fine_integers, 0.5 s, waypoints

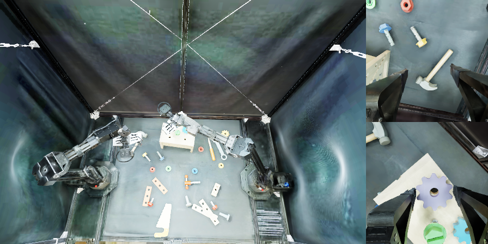R 288 62 163, 29 30 -91, 72 -70 0, 51. L 150 257 177, -10 -15 -98, -18 98 -13, 59. Camera -209 10 1240, 44 -2 -90, 1 -100 3
28785,6212,16276,-26863,-11323,-5861,5099,14999,25677,17710,2631,-30061,2113,5859

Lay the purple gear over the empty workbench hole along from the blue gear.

28936,5919,14690,-26949,-11147,-5884,3966,14996,25682,17703,2638,-30072,2124,5940
